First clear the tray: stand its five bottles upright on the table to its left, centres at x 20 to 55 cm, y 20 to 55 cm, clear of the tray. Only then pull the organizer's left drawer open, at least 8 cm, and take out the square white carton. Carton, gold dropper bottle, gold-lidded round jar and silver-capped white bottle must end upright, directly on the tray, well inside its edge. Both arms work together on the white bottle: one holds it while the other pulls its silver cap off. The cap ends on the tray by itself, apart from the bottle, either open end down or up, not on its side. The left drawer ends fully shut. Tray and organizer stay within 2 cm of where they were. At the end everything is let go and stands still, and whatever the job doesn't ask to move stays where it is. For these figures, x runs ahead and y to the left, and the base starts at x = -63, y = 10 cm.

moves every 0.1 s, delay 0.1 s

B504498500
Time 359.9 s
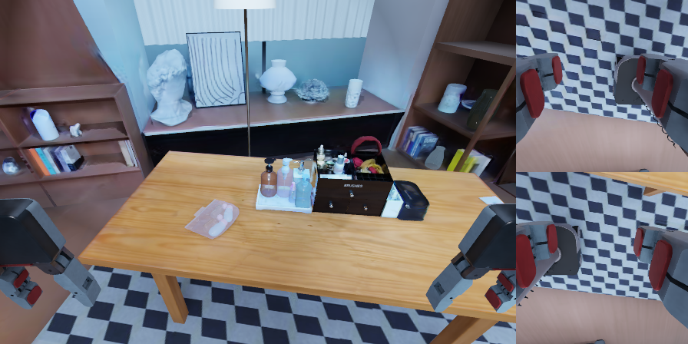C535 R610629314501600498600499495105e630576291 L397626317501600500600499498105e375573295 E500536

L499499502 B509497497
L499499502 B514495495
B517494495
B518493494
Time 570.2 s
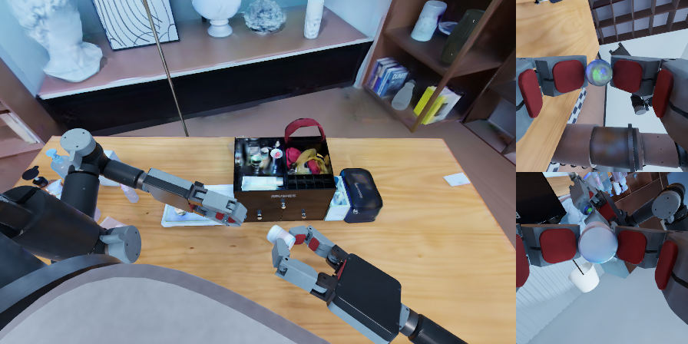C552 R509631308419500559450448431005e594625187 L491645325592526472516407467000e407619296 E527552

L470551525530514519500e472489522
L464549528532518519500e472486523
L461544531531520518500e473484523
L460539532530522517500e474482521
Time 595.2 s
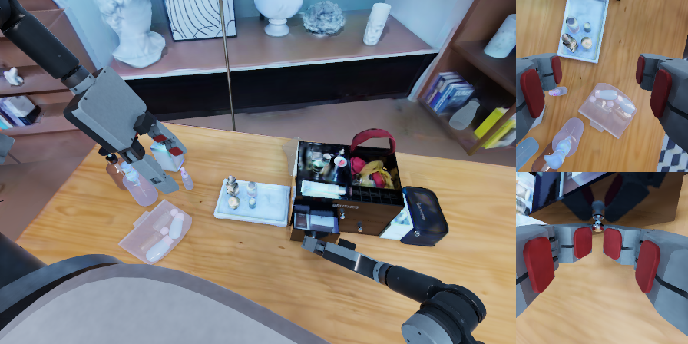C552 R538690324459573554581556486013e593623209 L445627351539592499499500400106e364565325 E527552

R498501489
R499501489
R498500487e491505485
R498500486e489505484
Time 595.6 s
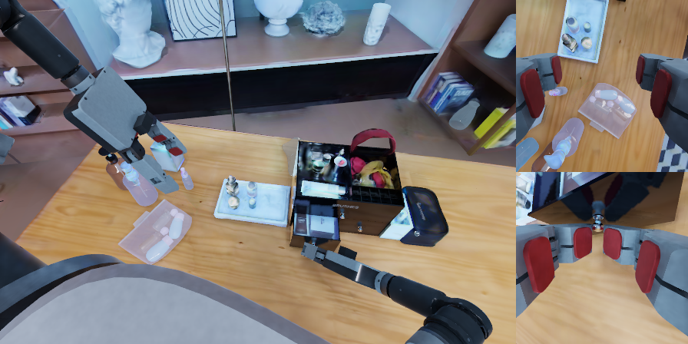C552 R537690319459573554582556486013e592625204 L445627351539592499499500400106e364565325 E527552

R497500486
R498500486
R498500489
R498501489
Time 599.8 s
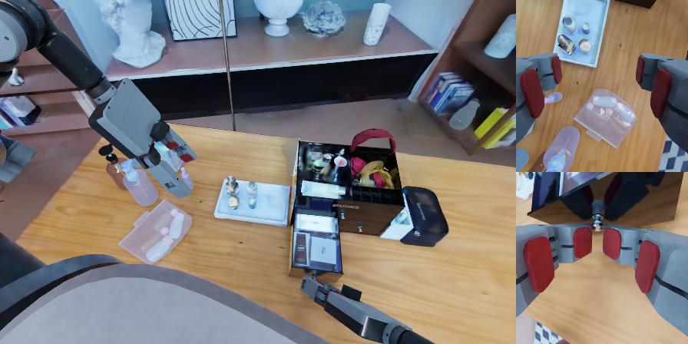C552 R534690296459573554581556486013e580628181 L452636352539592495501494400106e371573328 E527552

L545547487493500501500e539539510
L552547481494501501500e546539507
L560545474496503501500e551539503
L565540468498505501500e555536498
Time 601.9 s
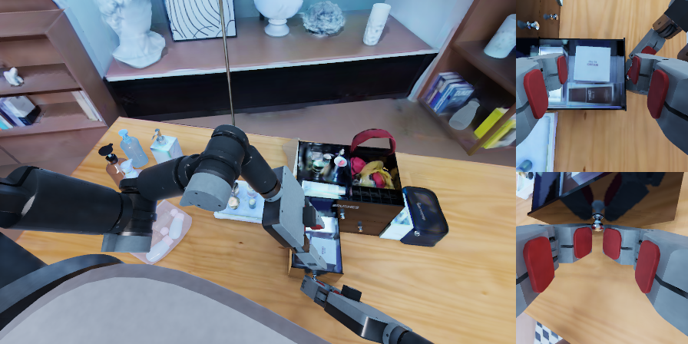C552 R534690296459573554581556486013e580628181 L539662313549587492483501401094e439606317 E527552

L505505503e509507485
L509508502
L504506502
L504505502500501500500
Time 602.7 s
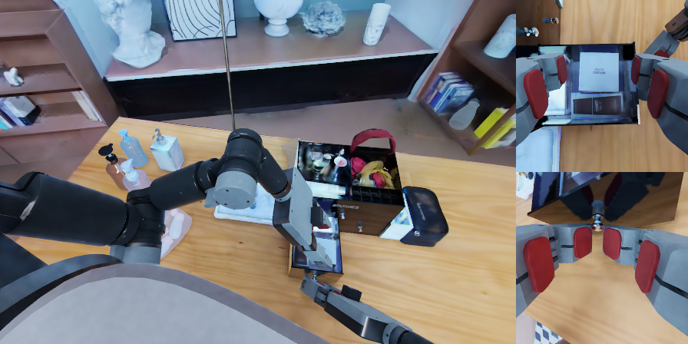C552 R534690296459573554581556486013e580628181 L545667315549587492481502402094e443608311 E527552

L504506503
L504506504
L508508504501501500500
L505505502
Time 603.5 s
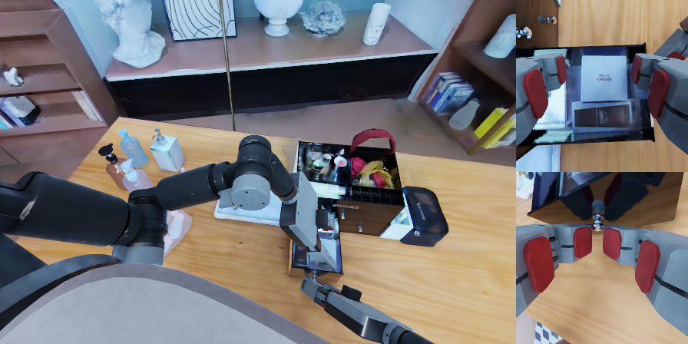C552 R534690296459573554581556486013e580628181 L549674317550586491479502402096e445608311 E527552

L500506500
L500504500e503502495
L500502500e503501495
L501500503
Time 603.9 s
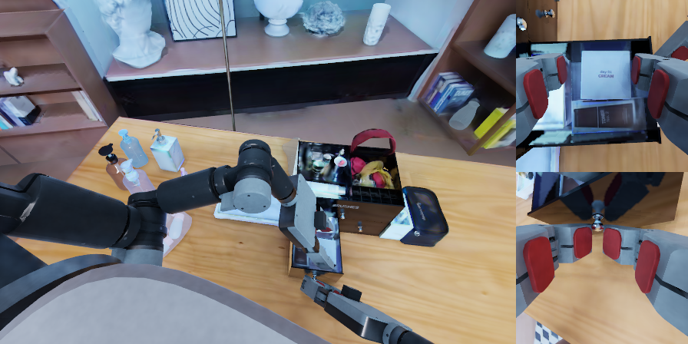C552 R534690296459573554581556486013e580628181 L549676317549587491479502402095e444608310 E527552

L501500506
L501500506
L500500506
L500500500
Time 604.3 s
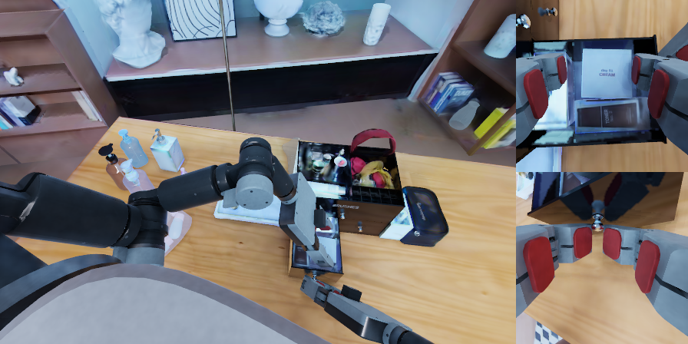C552 R534690296459573554581556486013e580628181 L549677319549587491479502402095e445608310 E527552

L499501494
L499502496
L500505499
L500505500
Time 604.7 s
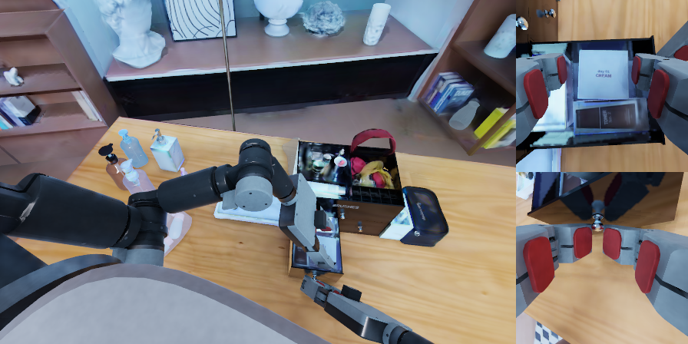C552 R534690296459573554581556486013e580628181 L549677318549586491479502402095e444608310 E527552

L499505500
L500504500500500500486
L500502499500500500486
L500501499500500500485
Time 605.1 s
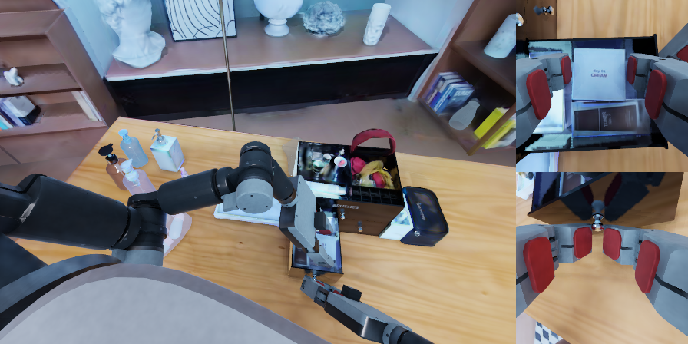C552 R534690296459573554581556486013e580628181 L549678318549586491479502402081e444609309 E527552

L499502500500500500487
L500502500500500500492
L500502500500500500491
L500502500
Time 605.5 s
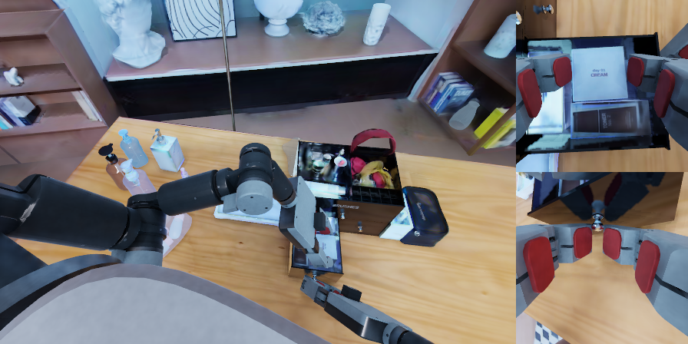C552 R534690296459573554581556486013e580628181 L549679318549586491479502402058e444609309 E527552

L500502500500500500509
L500495499500500500509
L499488500500500500509
L500471500500500500509
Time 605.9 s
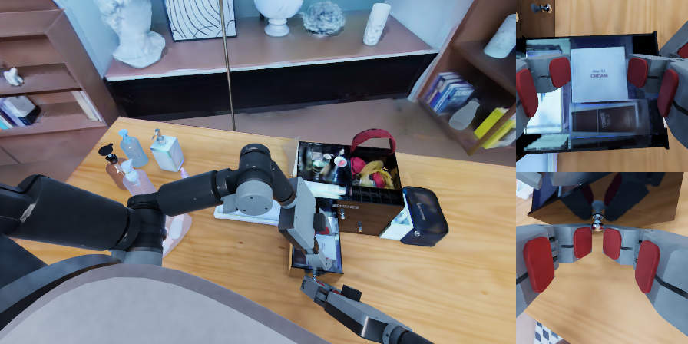C552 R534690296459573554581556486013e580628181 L548679317549587491479502402055e444609309 E527552

L501456500500500500508
L502450501500501500509
L502450501500501500509
L490453513501500499509
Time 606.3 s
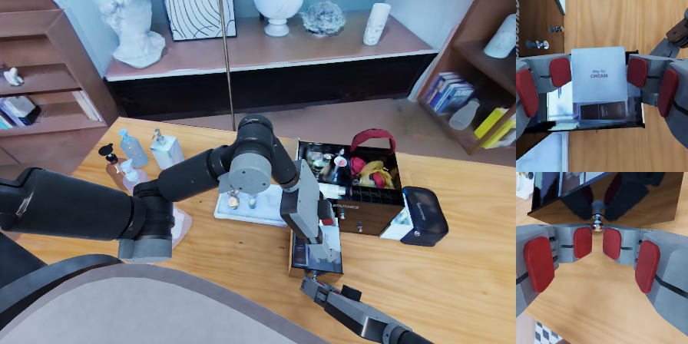C552 R534690296459573554581556486013e580628181 L548661318548587490478501402055e448602313 E527552

L478457523500500499508
L476457527500500499508e490477527
L475457527500499500509e490474527
L474458528501499500509
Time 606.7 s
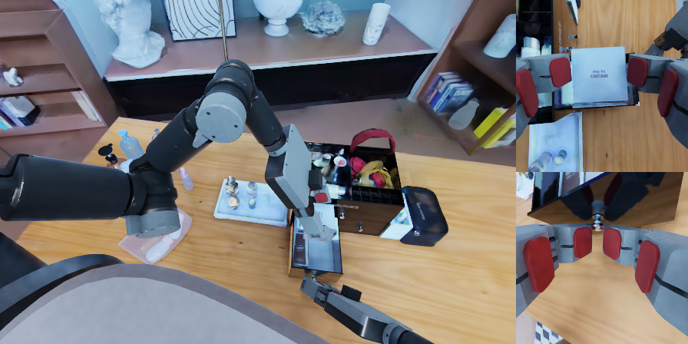C552 R534690296459573554581556486013e580628181 L539642326549587490478501403055e448593322 E527552

L475458527501500499509
L475457528500500499508
L475457528500499500508
L474457527500499500509
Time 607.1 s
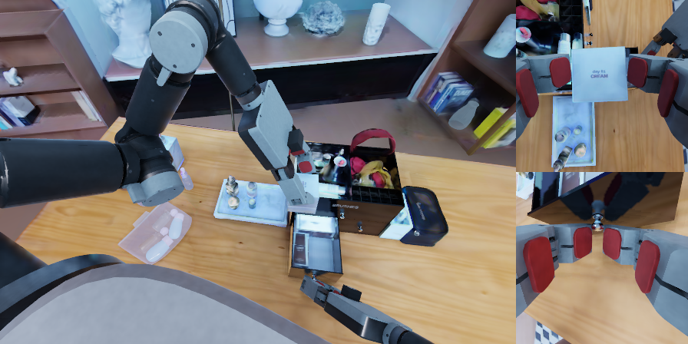C552 R534690296459573554581556486013e580628181 L528624337549587490478501402055e445581330 E527552

L475457526500500499509
L475457527501500499508
L474457527501500500508
L486476516500499500509
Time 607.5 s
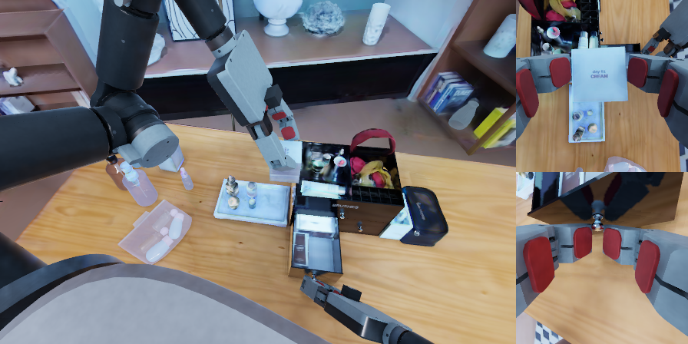C552 R534690296459573554581556486013e580628181 L517606349549587490478501402055e440567337 E527552

L497493504500499500508
L499500500500500500508
L500500500500500500509
L500500500500500500509
L500500500500500500509
L503509503499500499508e499506500
L508532514498500498508e495521500
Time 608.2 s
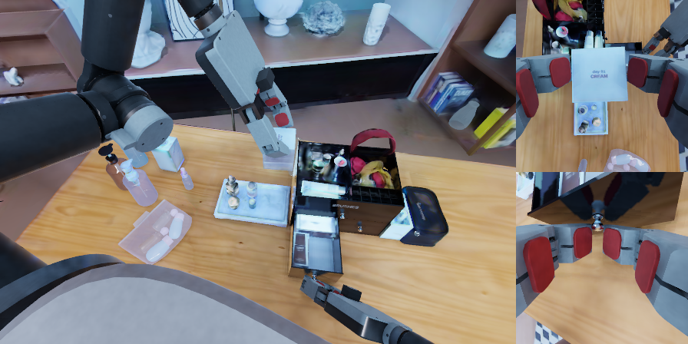C552 R534690296459573554581556486013e580628181 L515603352549587491479501402055e438563338 E527552

L511562525497499499509e491537499
L505585531498498500509e487546496
L494595530500498501508e484549492
L486588523501499503508e485542491
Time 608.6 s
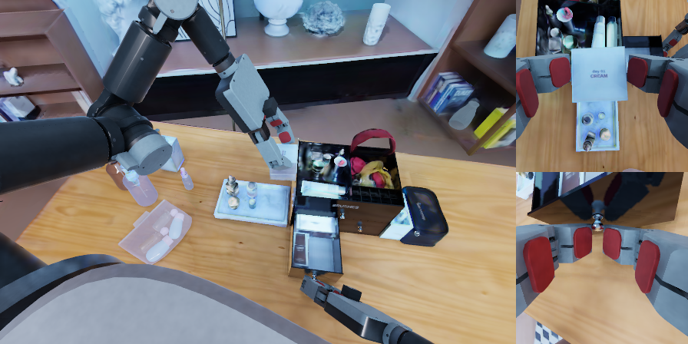C552 R534690296459573554581556486013e580628181 L518630363552585490480500402055e434576337 E527552

L488559513501499503509e490525493
L494523503500500501509e495510497
L498504500500500500509
L500500500500500500508
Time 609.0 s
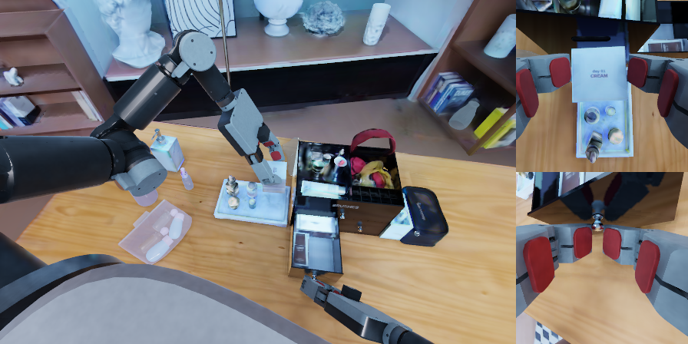C552 R534690296459573554581556486013e580628181 L514651368549587491480501402055e430586334 E527552

L500500500500500500508
L500500500500500500509
L500500500500500500509
L500500500500500500509
L500500500500500500508
L500506500500500500508
L500511500500500500509
L499512500500500500509
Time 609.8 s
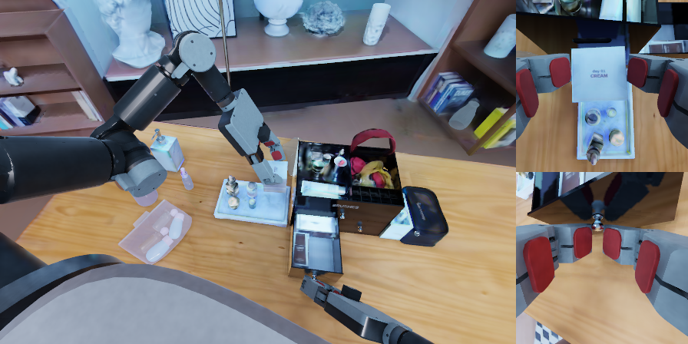C552 R534690296459573554581556486013e580628181 L515652368550586491481501402055e430587334 E527552

L499513500500500500509
L500513500500500500508
L500513500500500500508
L499513500500500501509
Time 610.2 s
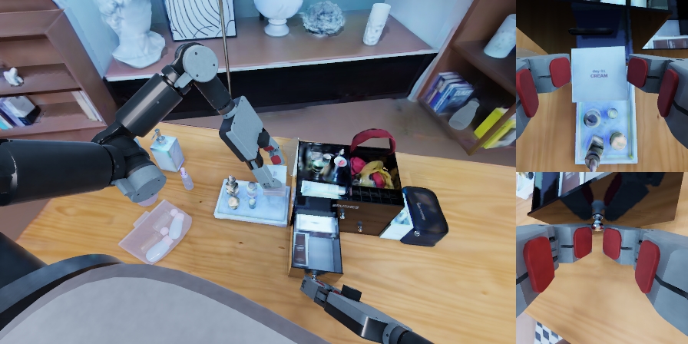C552 R534690296459573554581556486013e580628181 L515657368550586491481501402055e430590333 E527552

L499513499500500501509
L500512499500500500509
L499512500500500500508
L499513500500500500508
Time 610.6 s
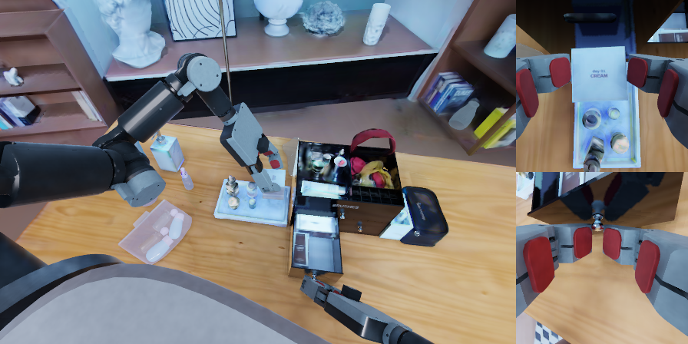C552 R534690296459573554581556486013e580628181 L514663368549587491481501402055e429592332 E527552

L500513500500500500509
L500513500500500500509
L500512500500500500509
L499512500500500500508
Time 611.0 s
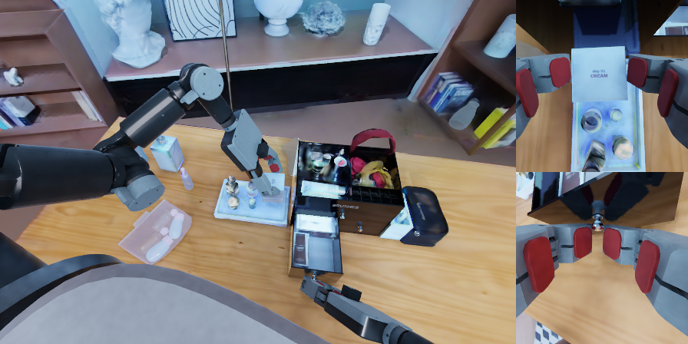C552 R534690296459573554581556486013e580628181 L514668369549587492481501402055e429594331 E527552

L499512500500500500508
L500513499500500500509
L500513499500500500509
L499512500500500500509
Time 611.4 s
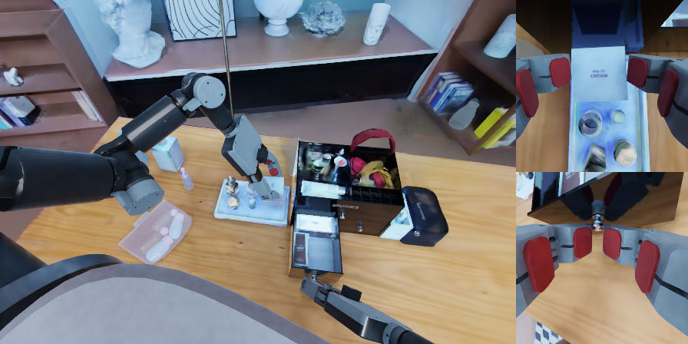C552 R534690296459573554581556486013e580628181 L514674369549587492481501402055e428596330 E527552

L499512500500500500508
L500509500500500500508
L500505500499500500509
L500503500500500500509
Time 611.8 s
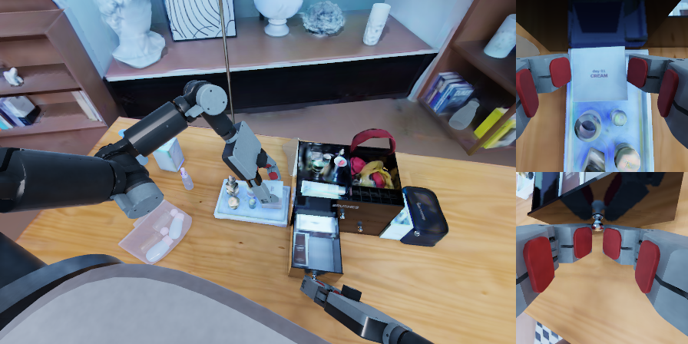C552 R534690296459573554581556486013e580628181 L514678368549587491481501402055e428597329 E527552

L500503500500500501509
L500502499500500500540
L499500500500500500540
L498500499500500500519
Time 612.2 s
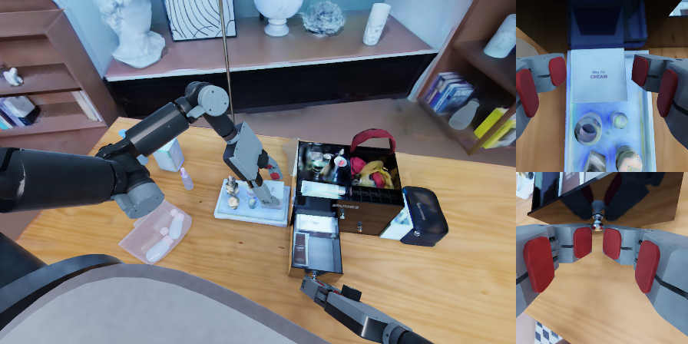C552 R534690296459573554581556486013e580628181 L514679368549587491480501402082e428597329 E527552

L499499500500500500510
L497491501
L493484502
L494482503
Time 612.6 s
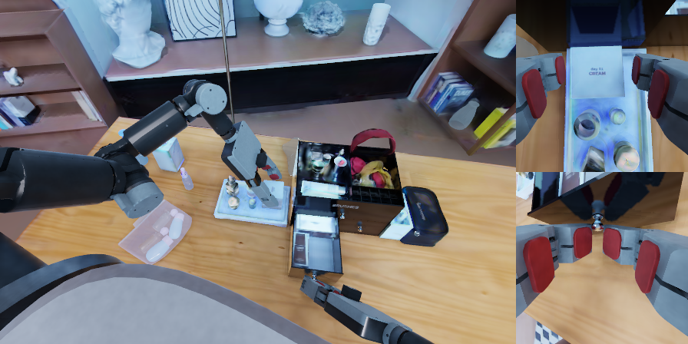C552 R534690296459573554581556486013e580628181 L513677368549587491480501402096e428596329 E527552

L493483502
L491469502500500500512
L489456503500500500512
L490451504
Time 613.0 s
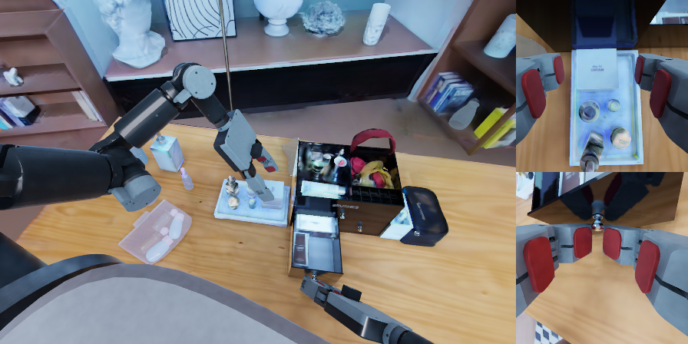C552 R534690296459573554581556486013e580628181 L509666369549587491480501402104e426593332 E527552

L490451503
L490450503
L490451504
L490451504
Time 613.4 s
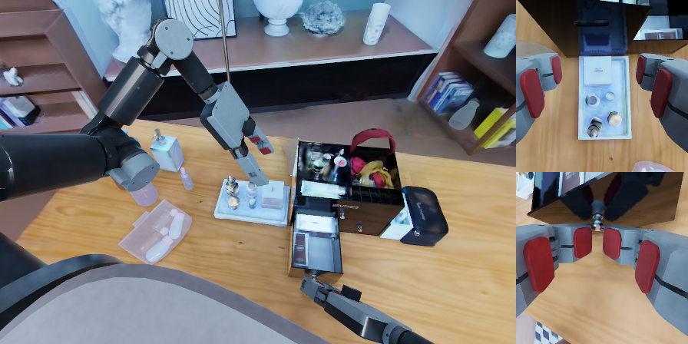C552 R534690296459573554581556486013e580628181 L504645370549587491480501402106e425585336 E527552

L490451504
L495472503
L500492502
hold
